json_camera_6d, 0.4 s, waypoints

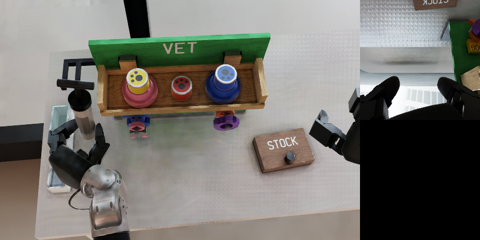R 260 -9 609, -6 -44 90, -100 7 -3, 54, tips -14 50 130, -16 113 128, -47 42 59. L -184 14 739, 20 -77 61, -98 -18 10, 34, tips 8 63 125, 9 105 132, 45 42 55. Camera 776, 0 -44 -90
{"right": {"position": [0.260, -0.009, 0.609], "rotation": [0.051, 0.896, 0.441, -0.997, 0.074, -0.034], "gripper": 0.054, "thumb": [-0.014, 0.050, 0.130], "index": [-0.016, 0.113, 0.128], "middle": [-0.047, 0.042, 0.059]}, "left": {"position": [-0.184, 0.014, 0.739], "rotation": [-0.031, 0.616, 0.787, -0.978, -0.180, 0.102], "gripper": 0.034, "thumb": [0.008, 0.063, 0.125], "index": [0.009, 0.105, 0.132], "middle": [0.045, 0.042, 0.055]}}

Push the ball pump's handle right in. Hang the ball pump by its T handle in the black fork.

{"right": {"position": [0.260, -0.009, 0.609], "rotation": [0.049, 0.896, 0.442, -0.997, 0.071, -0.034], "gripper": 0.060, "thumb": [-0.014, 0.051, 0.130], "index": [-0.016, 0.113, 0.128], "middle": [-0.047, 0.042, 0.059]}, "left": {"position": [-0.184, 0.003, 0.745], "rotation": [-0.037, 0.618, 0.785, -0.980, -0.176, 0.093], "gripper": 0.014, "thumb": [0.007, 0.064, 0.125], "index": [0.009, 0.105, 0.132], "middle": [0.045, 0.042, 0.055]}}
